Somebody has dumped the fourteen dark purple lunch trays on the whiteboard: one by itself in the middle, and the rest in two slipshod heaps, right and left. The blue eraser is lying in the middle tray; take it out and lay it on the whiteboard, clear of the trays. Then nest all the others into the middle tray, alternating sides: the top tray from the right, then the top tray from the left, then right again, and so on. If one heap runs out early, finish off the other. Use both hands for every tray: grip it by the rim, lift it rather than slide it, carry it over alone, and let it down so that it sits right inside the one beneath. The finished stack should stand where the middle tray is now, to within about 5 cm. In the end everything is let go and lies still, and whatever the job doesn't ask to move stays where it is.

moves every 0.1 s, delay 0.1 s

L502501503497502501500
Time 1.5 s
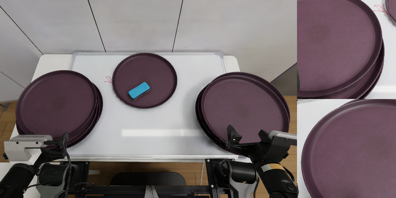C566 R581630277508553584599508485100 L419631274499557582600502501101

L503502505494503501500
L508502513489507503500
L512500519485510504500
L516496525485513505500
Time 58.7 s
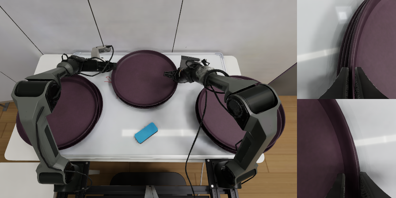C566 R539678357492589545599514490013 L456677375554571544584451476004

hold
R499500500500500500520 L500500499500501500520
R499500500500500500520 L500500499500501501520
R498500499500498499514 L499500500500501501513
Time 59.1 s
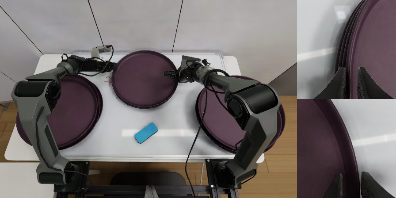C566 R539678358493589545598516485024 L457676374556571544583450476016

R495501497500494496500 L496504502
R495501497500494496500 L495507501500500503500
R497501497500495497500 L495507501
R496501498500496498500 L496506501
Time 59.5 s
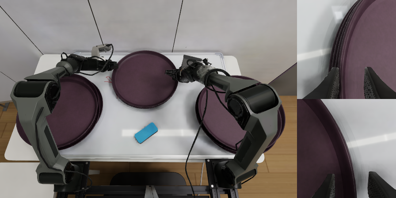C566 R540678358493589545598515485031 L457675374556570543582449475023

R497501498 L496505501
R498501499 L497505502
L498504501
L498502501
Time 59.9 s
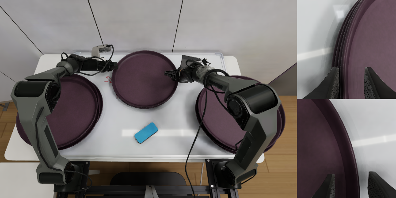C566 R539678358493589545598514488031 L457676374556571543583450475023

hold
hold
hold
R500491498 L498490499
R500481497 L497480497
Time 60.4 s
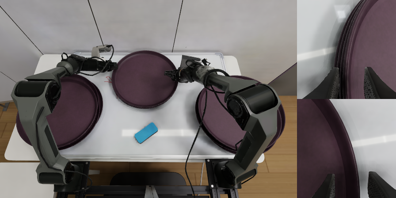C566 R539678357493589545598514488031 L456676374555572543584451475023

R496465494 L490464492
R491452492501500502500 L484450487501500500500
R472456486500499504500 L468455476499499502500
R455464480500498505500 L455468466498499503500
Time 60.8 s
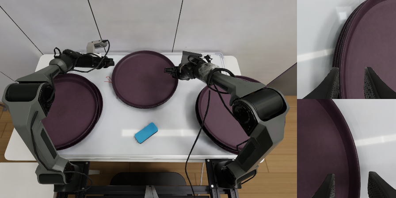C566 R538667356494589545599513489031 L452666373553572545584452476023

R438480475499496507500 L442486456495498505500
R430490472499496509500 L435497452494498507500
R427495473500496510493 L432501451494498509506
R425497473500496511493 L432502451494498510506
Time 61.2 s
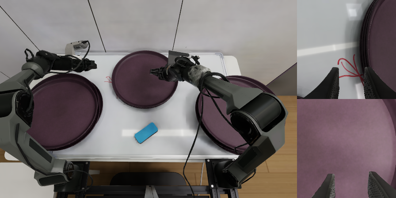C566 R518660347485588545598518496029 L432660361546577544588457482024

R424499474500495512500 L432502450494497511500
R424498476500493513500 L433501450493497511500
R423497477501493513500 L433501450493497511500
R423497476500493513500 L433501450493497511500
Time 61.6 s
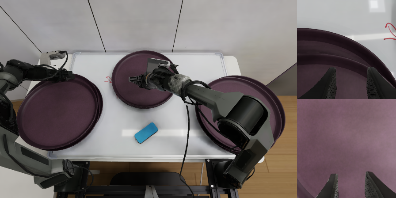C566 R494660338473586543596528504025 L407660346534584542594467490028

R422497475500494513500 L433502450493497511500
R422496474500494513500 L434502450493497510500
R423497474500495511500 L434501450494498509500
R423498474499496510500 L434500451495499508500
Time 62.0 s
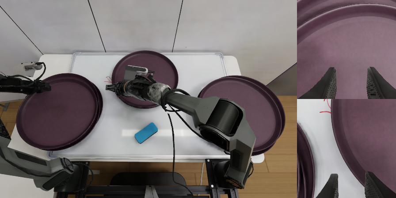C566 R468659329459582541591539512025 L382660331520590538598479499028

R431506477499497508500 L438500456496500506500
R441516479499498505500 L443503459497501504500
R462523487 L460509469497502501500
R479525493 L475513478498502500500
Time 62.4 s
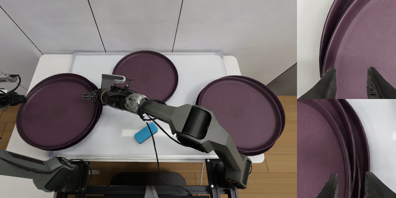C566 R445662321451578539587547516025 L360660317511593535599487503028

R492516499 L491510489498503499500
R496506503 L500506495499503499500
R496498503 L502502499
R496496503 L503501499
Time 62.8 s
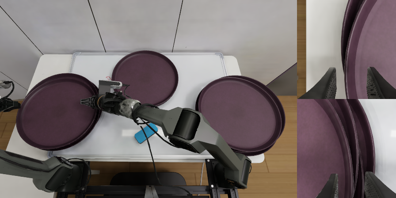C566 R443668319452579538588546515025 L355663313511593534599488502028

R497497502 L503501499
R497498502 L503501499
R498498502 L503501499
R498499502 L503501499
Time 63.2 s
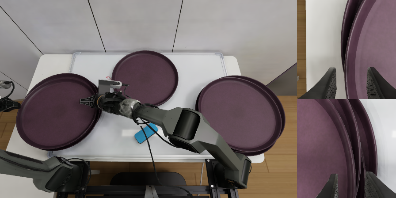C566 R442668319452579538587546515025 L355663313511593534599488501028

L502500499
hold
hold
hold
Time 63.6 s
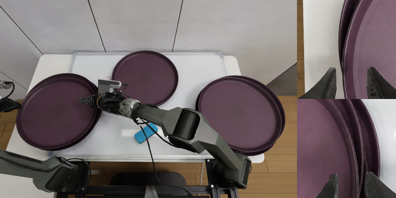C566 R442668320451578538587547515025 L355663312512593533599487500028

hold
R499506501 L500506502
R497510502 L500511502
R496512502 L500514503
R497509502 L500512503
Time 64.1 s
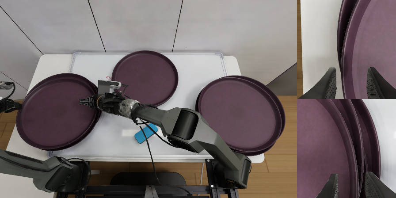C566 R441670320451578538587547515025 L356664312514594532599486500028

R497507502 L499510503
R497506502 L499509504
R497507502 L499510504
R498508502 L500510504
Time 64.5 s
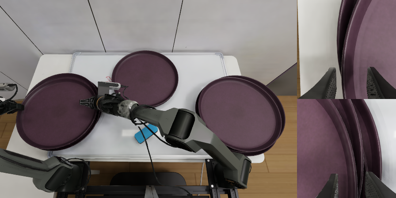C566 R440673320451578538587547515025 L356668312514594532599485500028

R498507502 L500510504
R499504502 L500507504
L500504503
R500499501501500501490 L500502503501499500491
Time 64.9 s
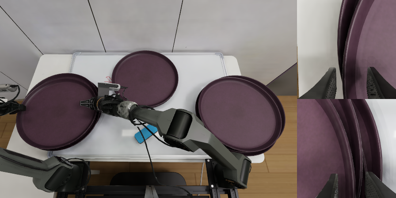C566 R439675320451578538587547515025 L356670313514594532599485500028

R500499501501500501490 L500502503501499500491
R501500501500500500495 L500502502501499500495
L500501502
R502501500
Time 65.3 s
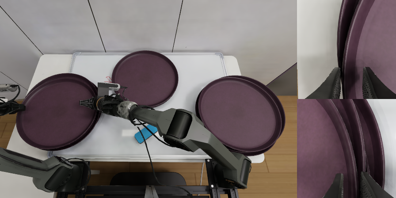C566 R439675321450577539586548516015 L356670313514593533599485500020

R502501499
R501501499500500499485 L500500501500500501481
R501501499499500500485 L500500501500500500481
R500500499499500500495 L501500500500500500491
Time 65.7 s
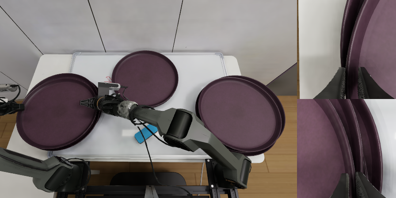C566 R439675321450578539587547516006 L355670313513593534599486501011

R500500498500500500494 L501500500500501500491
R500500499500500500494 L501500500500501500491
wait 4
R501493499 L500493500
R501486499 L500486500
R504477501 L503478501
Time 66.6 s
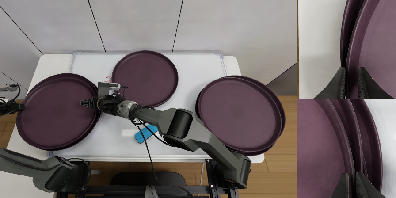C566 R439675321450578539587547516006 L355670313513593534599486502011

R507468503501501499494 L506470503501501500491
R517466509503500498494 L516471509503501499491
R526468515504500497494 L525475514505500498491
R540477523505500497494 L540483522505500498491
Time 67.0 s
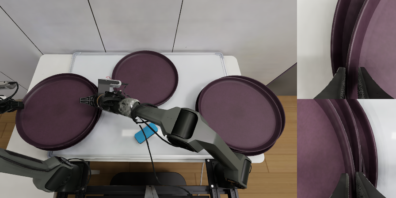C566 R444667322453579540588545516006 L360665315516593534598483502010

R549483529505499497494 L550489527505500498491
R555490534504499499494 L555491530504499499491
R556493536503498500494 L556491530503498501491
R556495536503497501494 L557491529503498501491
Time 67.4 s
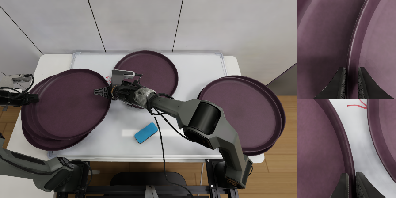C566 R462664332455579541589541518006 L378665324518591536598480502010

R555495536503497501494 L556490528503497501491
R553495535503497501494 L553490527503498501491
R550495534503497501494 L551490526503497502491
R549495533502497501494 L550490525503497502491
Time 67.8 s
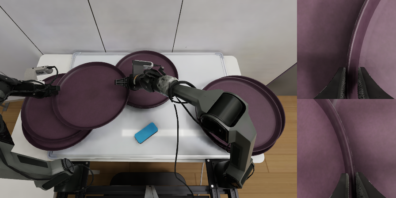C566 R479664341454579540589541520006 L395665331518591537598479504010

R549495532502497500494 L550490525503498502491
R551495533502498500494 L552489526503498501491
R553495533502497500494 L555489527503498501491
R555495534502497501494 L557489529503498501491
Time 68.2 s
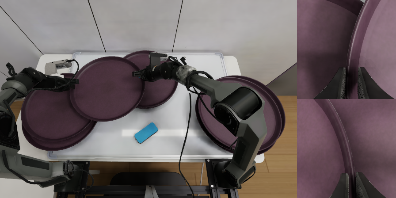C566 R497664351453580539588541523006 L413664338517591537597479508010

R557496535502498501494 L558489531503499501491
R557495535502498501494 L559489533503499501491
R556495536503498500494 L558489533503499501491
R553496536503498500494 L555491533504499501491
